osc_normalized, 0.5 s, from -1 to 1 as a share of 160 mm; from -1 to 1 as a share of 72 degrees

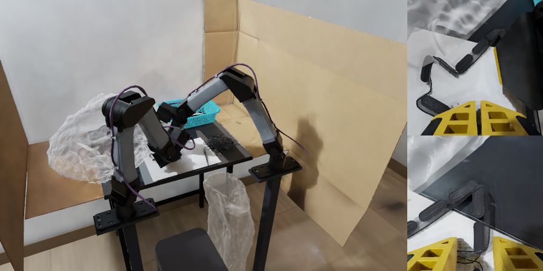R 318 47 17, 41 20 -89, 44 -90 0, 26. L 251 91 21, 81 -5 -58, 12 -96 25, 0. Camera -773 368 796, 77 -35 -54, -41 -91 0

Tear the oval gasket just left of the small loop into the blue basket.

[-0.002, -0.002, -0.001, 0.000, 0.000, 0.000, 0.44, 0.000, 0.000, 0.000, 0.000, 0.000, 0.000, 1.00]
